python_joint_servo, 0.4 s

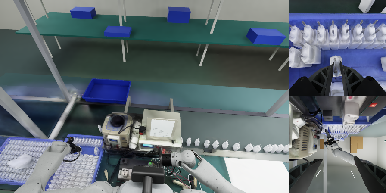R joints -81 -21 59 -134 -130 -11 -40, 241 19 267, 0 97 -26, -100 0 0, 70. L joints 157 -9 -132 -86 -75 36 -13, 367 555 70, 46 -1 -89, -1 -100 0, 15. Camera -110 6 1178, 70 4 -71, 8 -100 2
right.servo_j([-1.405, -0.362, 1.032, -2.334, -2.270, -0.199, -0.703])
right.gripper.move(0.070)
left.servo_j([2.741, -0.164, -2.308, -1.502, -1.314, 0.628, -0.234])
left.gripper.move(0.015)

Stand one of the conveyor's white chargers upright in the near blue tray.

left.servo_j([2.741, -0.166, -2.312, -1.500, -1.311, 0.630, -0.235])
left.gripper.move(0.008)
